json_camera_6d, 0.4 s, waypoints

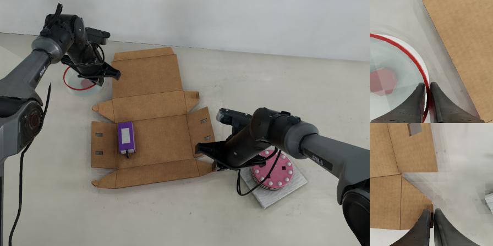R 78 101 722, -34 44 83, 94 23 27, 2. L -241 -120 849, 6 38 92, 94 30 -18, 4. Camera 713, 0 -51 -86
{"right": {"position": [0.078, 0.101, 0.722], "rotation": [0.073, -0.868, 0.492, 0.936, 0.229, 0.267], "gripper": 0.002}, "left": {"position": [-0.241, -0.120, 0.849], "rotation": [0.342, -0.876, 0.340, 0.938, 0.296, -0.180], "gripper": 0.004}}

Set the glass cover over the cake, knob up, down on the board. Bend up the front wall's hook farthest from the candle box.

{"right": {"position": [0.079, 0.100, 0.722], "rotation": [0.074, -0.868, 0.491, 0.935, 0.232, 0.267], "gripper": 0.000}, "left": {"position": [-0.240, -0.120, 0.849], "rotation": [0.340, -0.876, 0.342, 0.939, 0.292, -0.183], "gripper": 0.000}}
